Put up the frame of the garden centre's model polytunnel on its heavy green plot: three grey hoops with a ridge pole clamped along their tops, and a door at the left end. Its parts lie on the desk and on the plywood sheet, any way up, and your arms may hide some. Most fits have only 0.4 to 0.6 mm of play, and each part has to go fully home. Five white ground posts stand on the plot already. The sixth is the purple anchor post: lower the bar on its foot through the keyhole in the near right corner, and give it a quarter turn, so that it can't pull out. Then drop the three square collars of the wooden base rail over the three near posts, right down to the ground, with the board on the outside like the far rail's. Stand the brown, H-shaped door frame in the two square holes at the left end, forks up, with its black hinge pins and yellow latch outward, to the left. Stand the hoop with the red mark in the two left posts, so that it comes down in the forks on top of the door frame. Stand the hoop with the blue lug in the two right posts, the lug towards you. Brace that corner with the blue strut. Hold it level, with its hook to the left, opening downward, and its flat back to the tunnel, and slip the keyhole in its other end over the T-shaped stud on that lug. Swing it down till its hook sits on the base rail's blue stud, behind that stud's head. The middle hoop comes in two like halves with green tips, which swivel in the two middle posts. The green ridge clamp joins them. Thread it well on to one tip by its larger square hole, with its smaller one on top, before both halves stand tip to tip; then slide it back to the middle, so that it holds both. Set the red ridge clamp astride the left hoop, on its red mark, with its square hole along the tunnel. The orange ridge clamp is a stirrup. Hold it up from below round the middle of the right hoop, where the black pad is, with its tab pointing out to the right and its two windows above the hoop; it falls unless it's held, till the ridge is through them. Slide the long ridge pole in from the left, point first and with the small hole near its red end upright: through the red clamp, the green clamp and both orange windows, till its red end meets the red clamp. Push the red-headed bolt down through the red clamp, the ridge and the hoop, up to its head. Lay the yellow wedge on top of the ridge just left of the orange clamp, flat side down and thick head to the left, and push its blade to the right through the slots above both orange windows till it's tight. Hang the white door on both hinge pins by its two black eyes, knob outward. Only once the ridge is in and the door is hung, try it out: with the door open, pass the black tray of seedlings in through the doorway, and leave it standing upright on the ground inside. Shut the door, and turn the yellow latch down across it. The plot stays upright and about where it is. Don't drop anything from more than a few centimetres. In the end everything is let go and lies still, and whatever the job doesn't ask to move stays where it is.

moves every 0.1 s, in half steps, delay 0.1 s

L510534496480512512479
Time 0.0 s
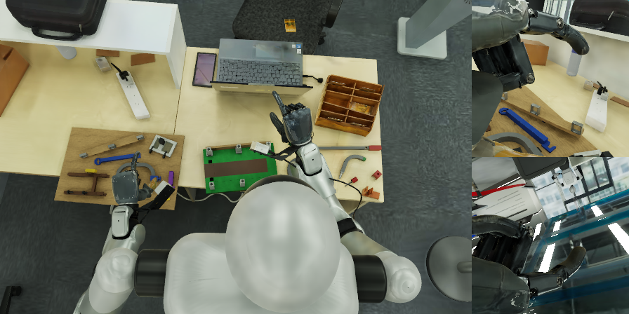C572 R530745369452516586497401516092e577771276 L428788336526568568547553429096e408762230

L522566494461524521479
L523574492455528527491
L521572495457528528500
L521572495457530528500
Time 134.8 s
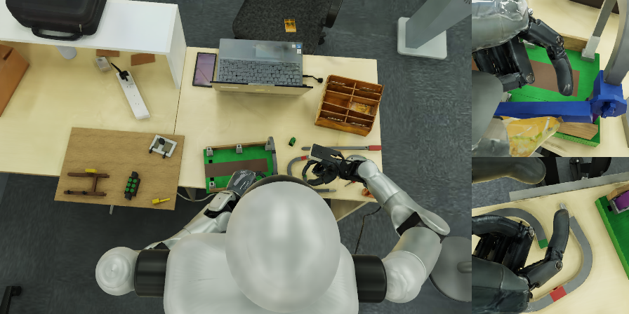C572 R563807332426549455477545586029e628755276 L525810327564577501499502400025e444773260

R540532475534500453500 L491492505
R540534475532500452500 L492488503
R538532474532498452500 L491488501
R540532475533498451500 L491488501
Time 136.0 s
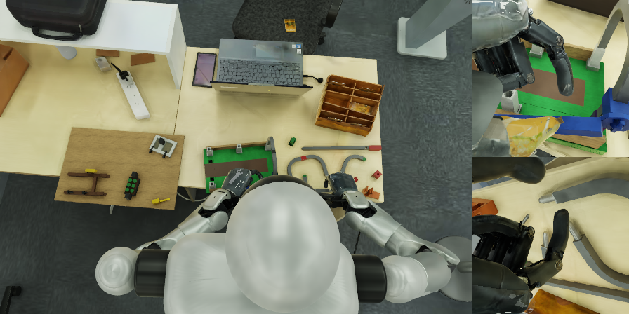C572 R582822323490599500495500600029e632759256 L522806328564577502499503400025e439773260

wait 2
R500506506500502500500
R499512513501504498500
R500514515503506499500
R500510515e475522486
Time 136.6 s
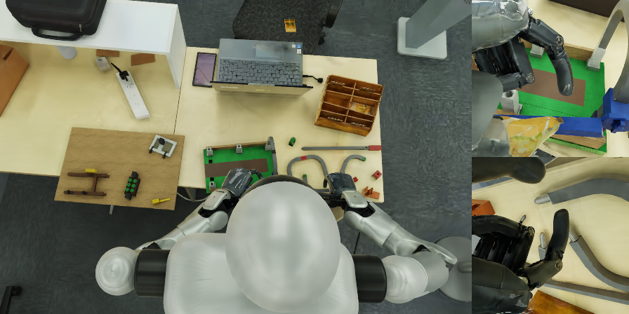C572 R581824324490599500496500600029e631760256 L522806328564577502499503400025e439773260

R501508509e477520482
R500512500
R501514503
R500514504500504500500
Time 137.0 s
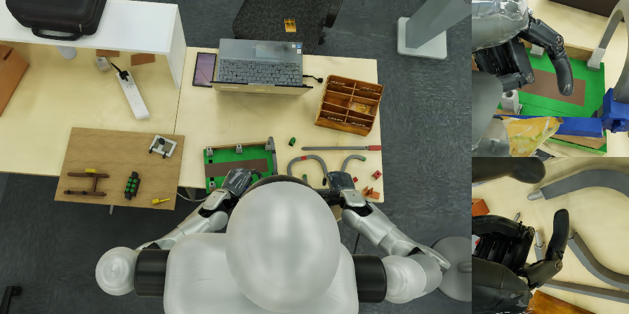C572 R581825326490599501497499600029e627763254 L522806328564577502499503400025e439773260

R500508504e481516488
R501504503e484512487
R501504498
R501504498
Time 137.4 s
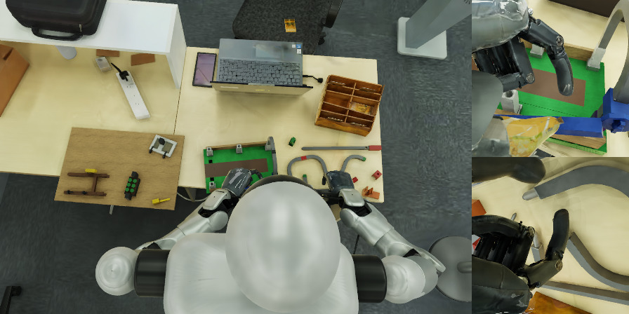C572 R581826327489599502499498600029e625765253 L522806328564577502499503400025e439773260

R503504499
R503504499
hold
hold
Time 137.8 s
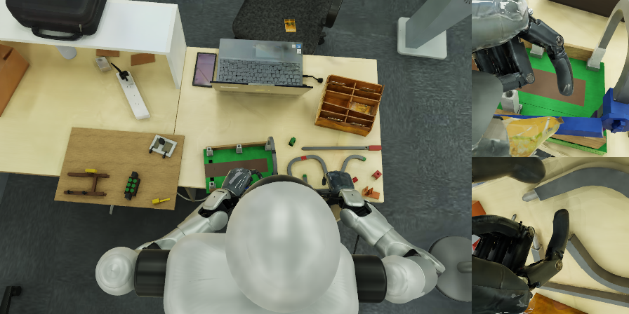C572 R581827327490599501499499600029e625765253 L522806328564577502499503400025e439773260

hold
R500504500
R498508499
R498510499
R498512499e480514486
R498510499500498500495e477516482
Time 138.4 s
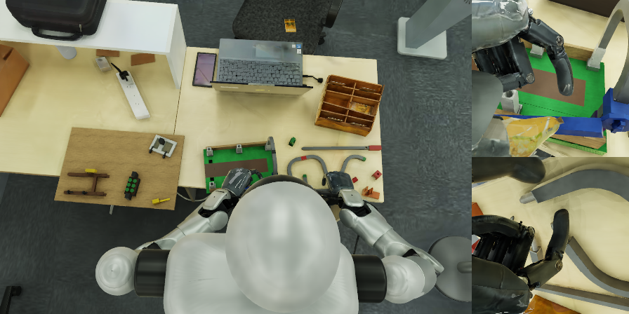C572 R581828327490599502499498600029e624766253 L522806328564577502499503400025e439773260

R497508497499500502495
R501504498
R500504500
R500504500e481510488
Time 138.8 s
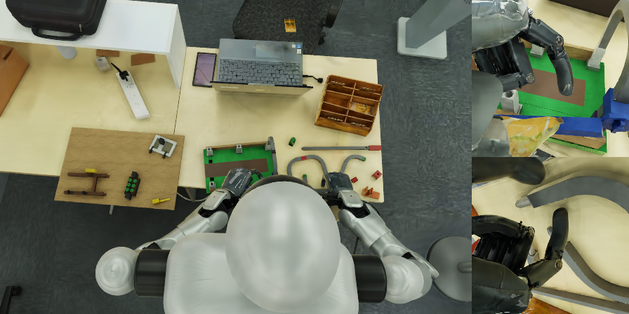C572 R581830326490599501498499600027e621768250 L522806328564577502499503400025e439773260

R500504500e478512485
R499506497
R500500500
hold
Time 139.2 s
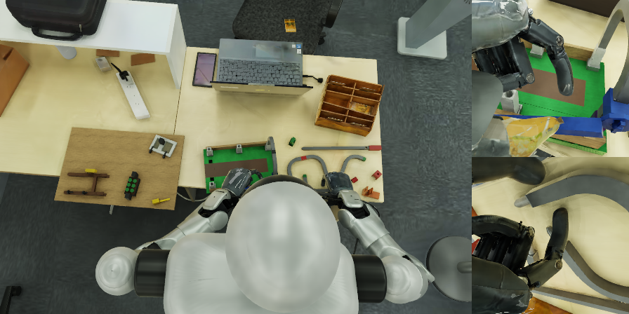C572 R581830327489599502498498600027e619769249 L522806328564577502499503400025e439773260

R501498498
hold
hold
hold
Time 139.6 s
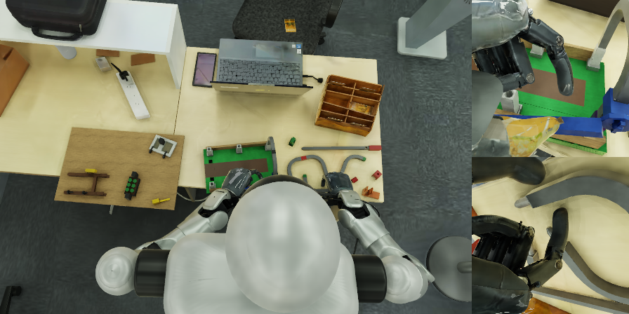C572 R581830326489599502498498600027e619769249 L522806328564577502499503400026e439773260

hold
R500498500500500500491
R497500501500500500491
R497502501500500500481
R500502500500500500486e491504494
R500500500500500500492e491504494
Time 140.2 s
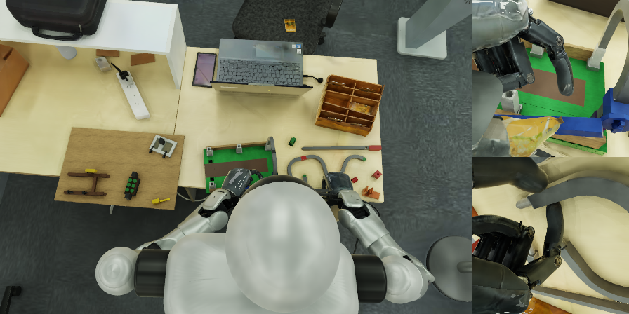C572 R581830326490599502498498600012e619769248 L522806328564577502499503400026e439773260

R498500499500500500492
R498502499500500500492
hold
hold
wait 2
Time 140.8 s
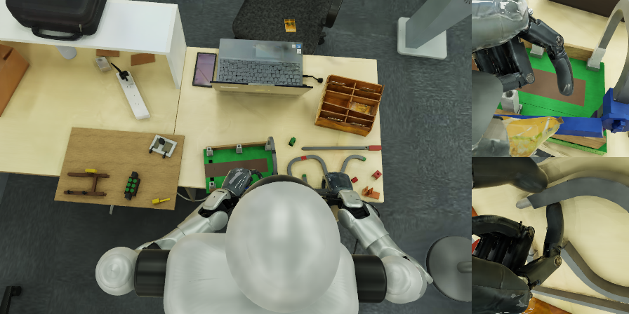C572 R581830327489599502499498600012e618770248 L522806328564577502499503400026e439773260

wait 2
R499476502 L489478506502500490500
R497454501 L478456513503502482500
R470422512507494516492 L470448516506502479500
R444406521510490528492e486508492 L471448514506502479500
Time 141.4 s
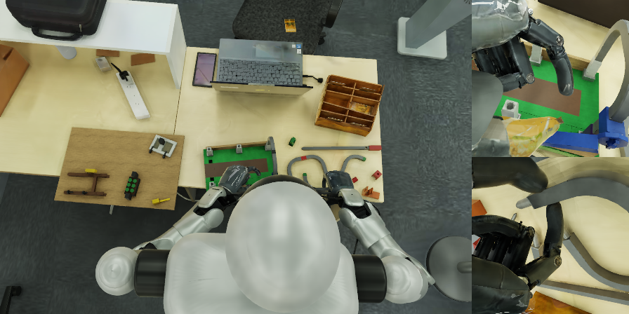C572 R580824327488599502498498600012e618770247 L519800330571571502499504400026e436773260

R431398527512488530492e471514497 L471448514506500479500
R426402524511490532492 L471448514506500479500
R423402525512488535492 L471448514506502479500
R422402529514488536492 L472448517506502479500
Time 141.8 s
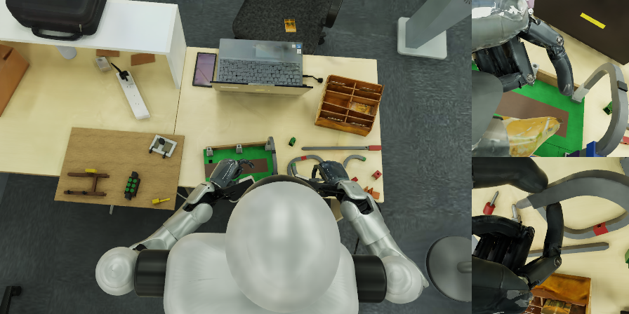C572 R566805331466594506491491599012e614771248 L513789333581558504499509400026e431773260

R419406530514488536492 L472448517506500479500
R419408530513486537492e449516531 L472448517506500479500
R415410531514486540492e441516535 L473446515506502479500
R409414533516486541492 L473446515506502479500
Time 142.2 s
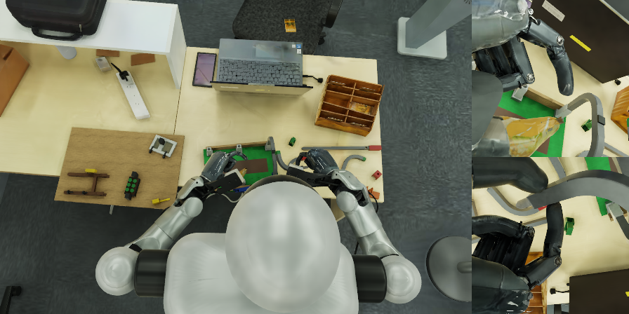C572 R550787336443581509486479597012e607774254 L508778336589544506500512401026e427772260

R407424534515486543492 L472446517506502479500
R402428534513484542492 L472446517506500479500
R401434534515484545492 L472446517507500477500
R397438537516482547492 L474446516507502477500
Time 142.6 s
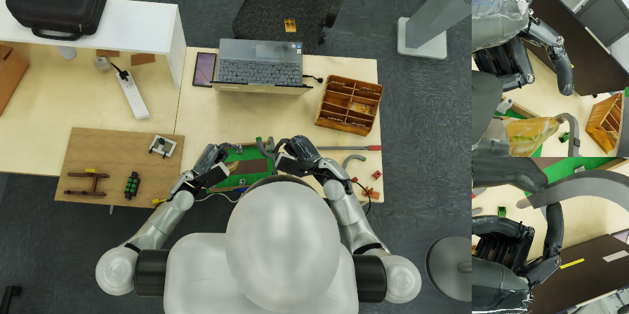C572 R531772343420559509484465592012e595775262 L502767339595529507502516401026e424772261

R394450535514482546492 L474446516506502479500
R390454538515482549492 L474444518506500479500
R433472523508490529492 L483466510505500487500
R477488508502498507492 L495488502
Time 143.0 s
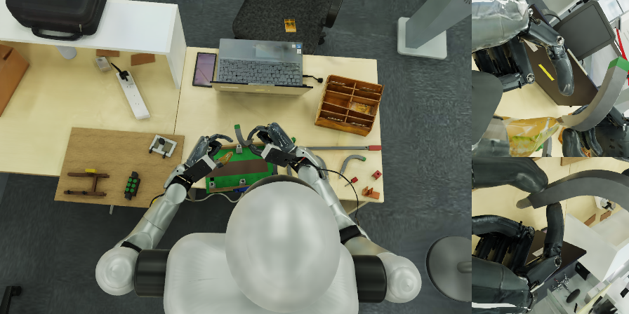C572 R511763349405530503487451586012e581773272 L497756343599514507504519402026e424771262

R499496502
hold
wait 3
L513502511499502502496
L522504520
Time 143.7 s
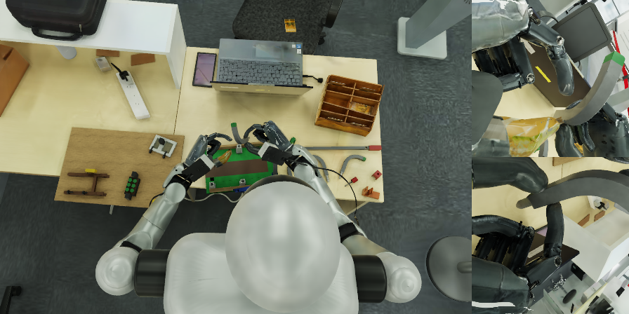C572 R509763350404529503487451586012e579773273 L497756343599514507504520402026e424771263

L524502520498504499500
L518500514
L516500508
L516500504
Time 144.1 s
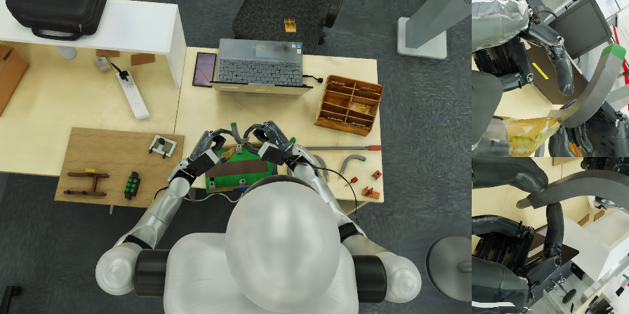C572 R509763350404529503487451586012e579773273 L500757346599514505502519402026e427771267

L516500502
L512500503
L511502500
L513502501
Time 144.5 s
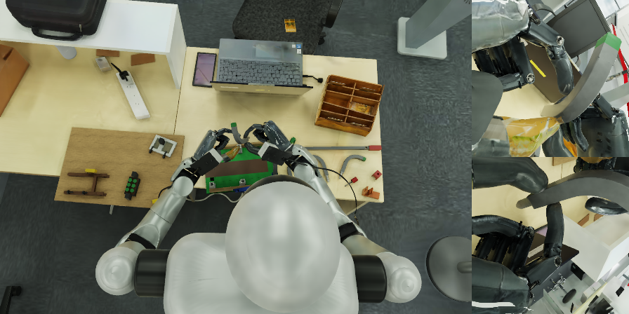C572 R509763350404529503487451586012e579773273 L503757347599514504502519402026e428771268

L513502501
L513500501
L508500501
hold
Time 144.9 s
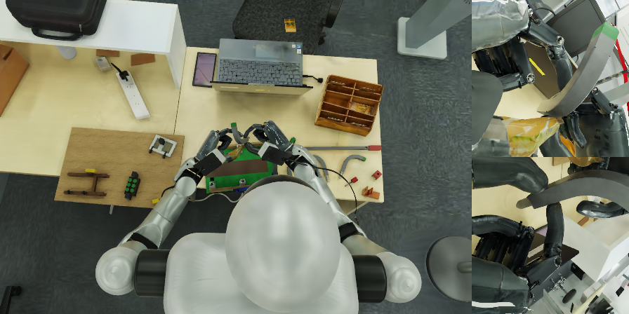C572 R509763350404529503487451586012e579773273 L505757347599514504502519402026e430772268

hold
hold
L500500500500500500490
L500498500502500501490
L500498500502500501481
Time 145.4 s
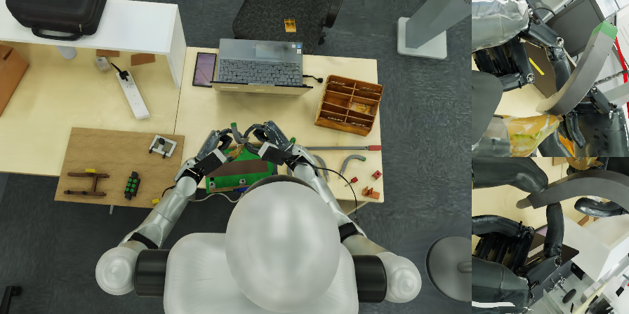C572 R509763350404529503487451586012e579773273 L505757347599514504502519402019e430772268

L500500500500500500486
L500500500500500500491
L500500500500500500491
L500500500500500500491
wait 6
R502500501500500500523
R502500501500500500523
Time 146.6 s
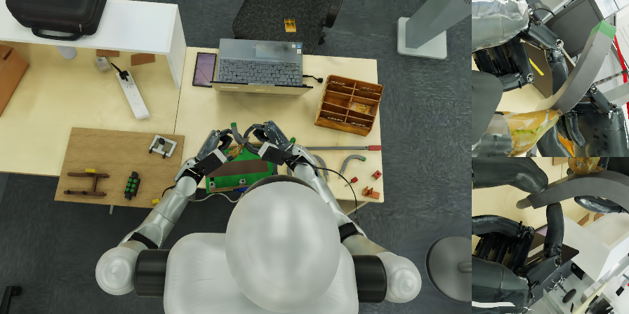C572 R509763350404529503487451586012e579773273 L505757347599514504502519402012e430772268

R500500500500500500514
hold
hold
hold
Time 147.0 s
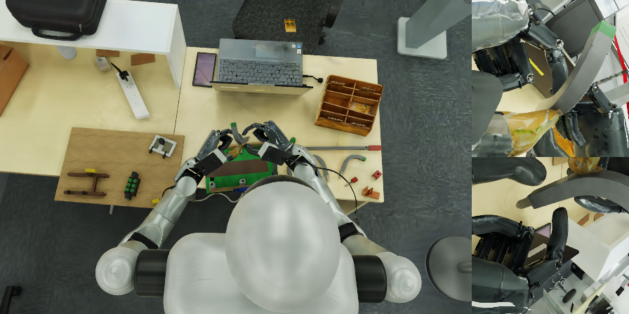C572 R509762350404529503487451586025e579773273 L505757347599514504502519402012e430772268

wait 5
R511498500
R522496500
R537492500
R543490500
R528496500
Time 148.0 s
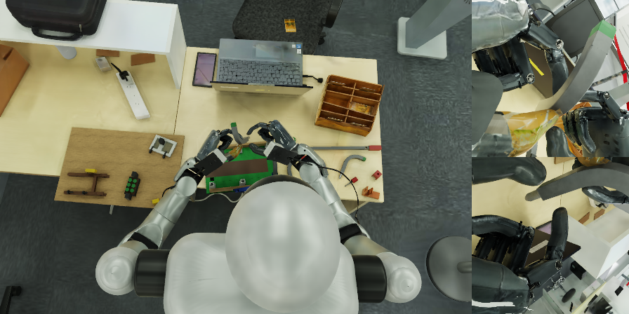C572 R514761350404529502487450586026e582773273 L505757347599514504502519402012e430772268

R509502499
hold
hold
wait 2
R521518468489492496532 L501540486480498513492
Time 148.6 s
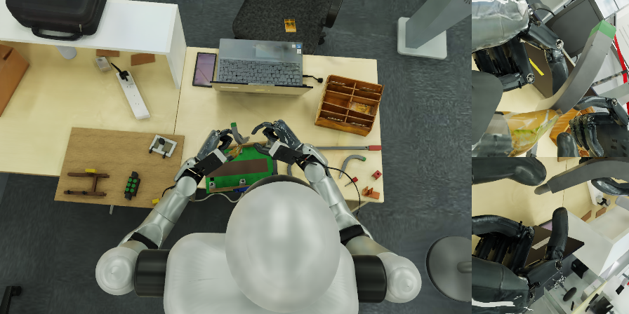C572 R516760350404529503487450586026e585773272 L505757347599514504502519402012e430772268

R542536437478486491532 L504582469462498526492
R551558430477488489517 L504602457454500529492
R548568433478488489500 L502602458454500529492
R541576439480488490500 L504600458456500530492
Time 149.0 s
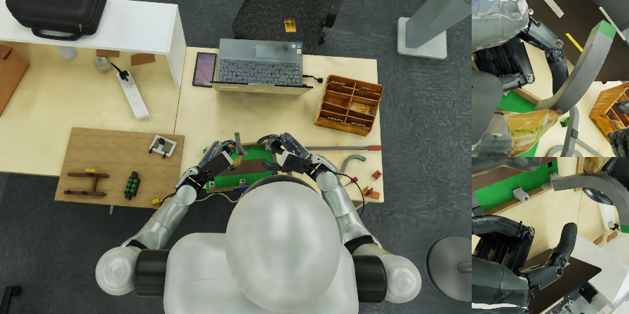C572 R524768338406534490477463590054e592775264 L506772341595531500502493400012e428772263

R539578445482490491500 L504600458456498530492
R535578449483490493500 L504588469466498521492
R534582453483492493500 L504574478478500513492
R519550473489496496500 L502542490489500506492
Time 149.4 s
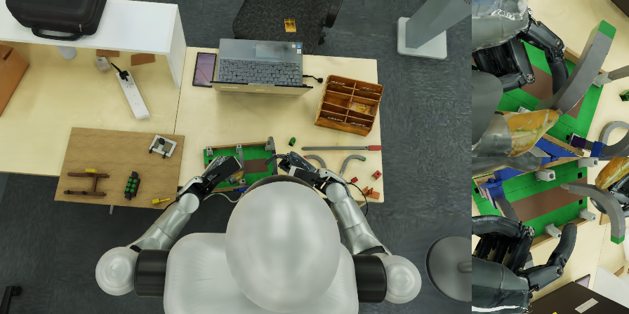C572 R531783328409537479469475592054e600776257 L507791335588546490506468405012e428773259

R506520490 L501514496
hold
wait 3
L501504496
L505506493501500503492
